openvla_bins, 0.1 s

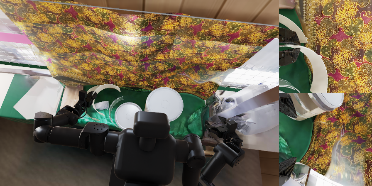R 498 167 1160, -22 -54 81, 97 -20 13, 95. L -371 -3 1371, 24 -50 83, 95 30 -10, 7. Camera 1500, 2 -34 -94

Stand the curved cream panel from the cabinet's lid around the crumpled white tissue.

128 128 128 128 128 128 255 121 131 136 128 127 124 0
